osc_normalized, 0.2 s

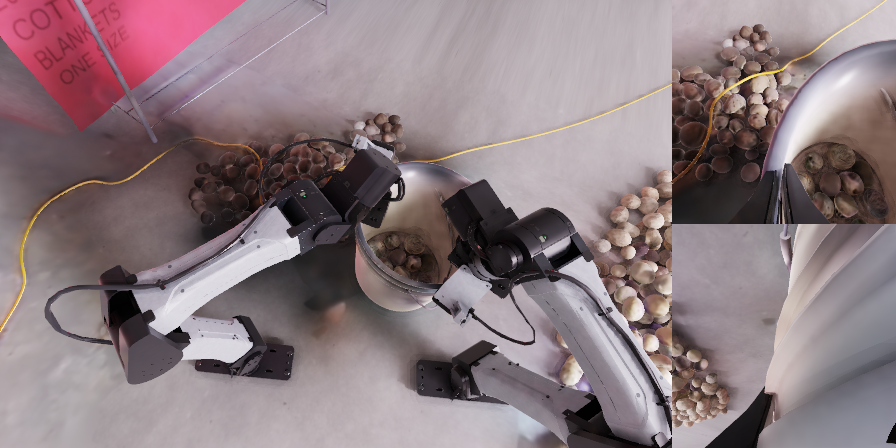R 161 -193 246, 35 -19 -92, 57 82 5, 9. L 276 11 281, 72 -25 -64, -31 -95 1, 5. Camera -124 42 848, 49 3 -87, 10 -100 2

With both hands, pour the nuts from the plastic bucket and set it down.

[0.054, 0.061, 0.125, 0.116, -0.111, -0.001, 1.00, 0.028, 0.032, 0.259, 0.117, -0.111, 0.003, 1.00]
